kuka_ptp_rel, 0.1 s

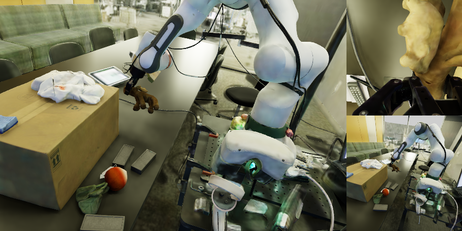R joints -44 45 19 -112 -17 175 -22, 626 -254 184, 36 1 -93, -9 100 -2, 32. Camera 190 656 678, 16 -84 -52, -95 -27 15

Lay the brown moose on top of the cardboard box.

PTP_REL {A1 0.48, A2 -2.55, A3 0.96, A4 -0.59, A5 0.83, A6 -1.77, A7 0.86}
GRIP(0.2)
